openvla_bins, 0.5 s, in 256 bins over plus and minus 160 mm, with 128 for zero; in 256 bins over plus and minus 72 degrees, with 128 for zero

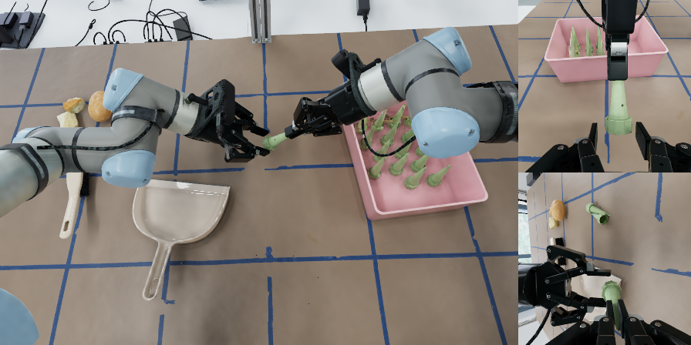R 69 -85 695, -72 31 62, 70 28 66, 10. L 10 -66 733, 80 23 56, 3 91 -42, 48. Camera 797, -5 -41 -91

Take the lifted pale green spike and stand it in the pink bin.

223 146 117 132 164 107 0 56 83 172 131 101 156 139
